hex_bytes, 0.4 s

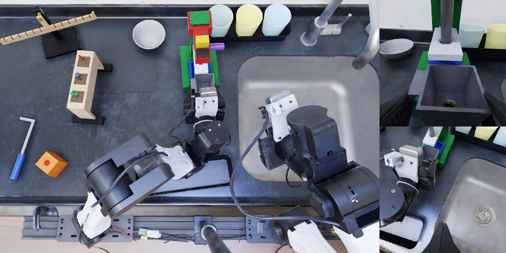R 160 631 155, -22 80 56, 93 0 38, 0. L 35 803 306, -5 18 98, 100 -1 5, 65. Camera 885, 0 97 24, 100 0 0

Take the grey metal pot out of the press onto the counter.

800800800800800800FFF7F08217807EC7FC81DC0A
